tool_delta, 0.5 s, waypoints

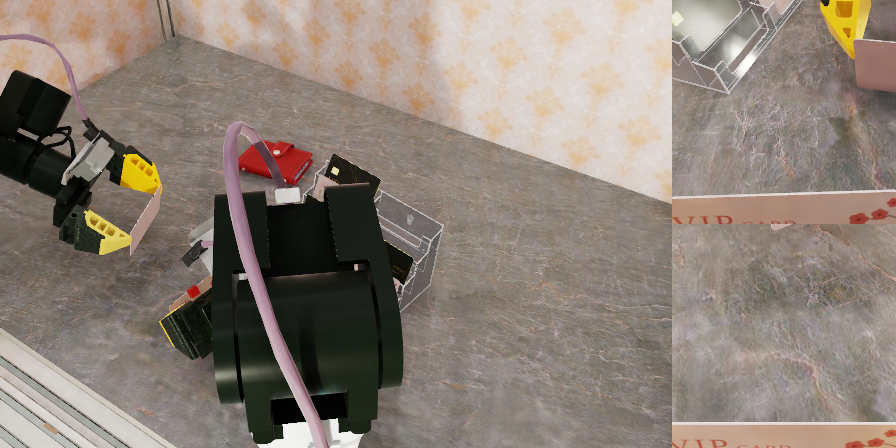R -154 598 520, -69 49 54, 63 3 78, 85. L -252 565 636, 90 38 -20, -26 11 -96, 85. Camera 652, 0 68 74, 100 0 0

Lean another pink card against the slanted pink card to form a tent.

R505510509497502499497 L483528517478506500497
